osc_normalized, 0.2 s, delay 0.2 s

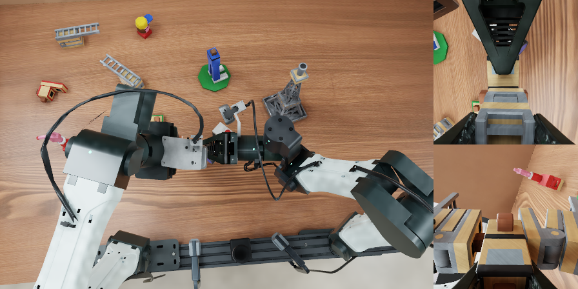R 220 84 171, 10 99 -7, 31 -10 -94, 31. L 200 129 235, 27 -34 -90, -94 10 -32, 31. Camera -4 50 883, 31 -1 -95, -7 -100 -1

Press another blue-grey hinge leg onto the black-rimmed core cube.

[-0.001, 0.001, 0.002, 0.000, 0.000, 0.000, 0.68, -0.022, 0.007, 0.037, -0.034, -0.043, -0.006, 0.68]
